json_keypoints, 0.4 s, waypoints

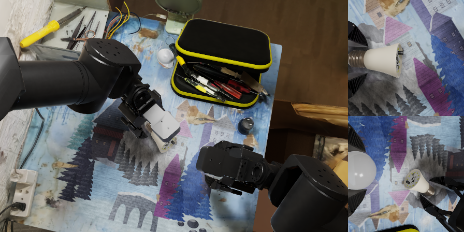R 326 -40 84, 17 42 -89, 98 -15 12, 57. L 411 122 19, -14 -16 -98, -76 65 0, 43. Camera 190 35 1000, 25 3 -97, 12 -99 0
{"right": {"points": [305.7, -90.1, 190.8, 288.4, -34.1, 79.3, 363.5, -45.3, 88.3]}, "left": {"points": [427.4, 141.8, 135.8, 387.2, 142.7, 18.5, 434.8, 102.0, 18.6]}}

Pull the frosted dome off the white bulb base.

{"right": {"points": [314.5, -80.1, 170.1, 288.1, -63.9, 49.6, 352.6, -53.6, 54.7]}, "left": {"points": [427.5, 144.7, 134.9, 384.6, 147.7, 17.6, 437.9, 102.8, 17.6]}}
